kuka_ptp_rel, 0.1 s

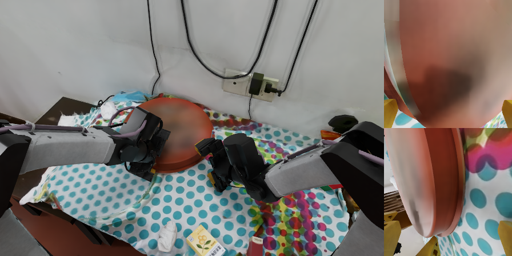R joints 38 100 34 30 -4 88, 320 -42 54, 59 56 -58, -44 -38 -82, 89. L joints -33 97 51 -11 -4 -97, 342 102 60, 51 -23 -83, 75 -35 56, 94. Camera -97 -6 674, 66 1 -75, 1 -100 0

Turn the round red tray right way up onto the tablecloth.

R: PTP_REL {A1 0.15, A2 -0.02, A3 -0.13, A4 0.17, A5 0.21, A6 0.25}
R: GRIP(89.7)
L: PTP_REL {A1 0.03, A2 -0.20, A3 0.07, A4 -0.03, A5 -0.01, A6 0.00}
